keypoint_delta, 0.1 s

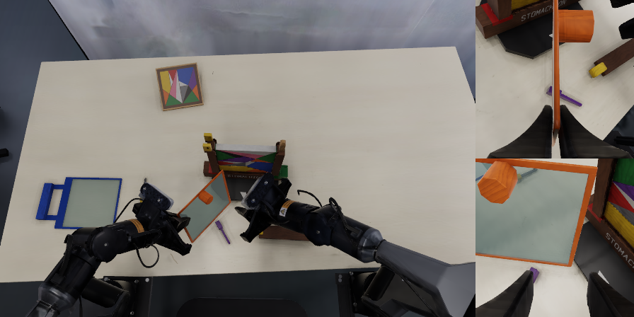R 12 751 188, -62 71 34, 58 13 80, 39. L -130 743 147, 53 77 35, 76 -25 -60, 3. Camera 907, -1 93 37, 100 1 0

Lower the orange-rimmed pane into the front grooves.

R506487493484486472499526456 L503499497499500498507498494
